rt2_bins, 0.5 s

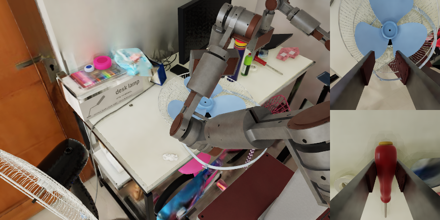R 591 -413 20, 4 1 -100, 2 -100 -1, 27. L 452 137 207, 14 -10 -98, -60 -80 0, 34. Camera 4 729 816, 53 -46 -71, -65 -76 0

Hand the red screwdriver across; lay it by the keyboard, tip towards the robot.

0 127 128 126 127 128 130 122 128 128 128 128 128 128 151
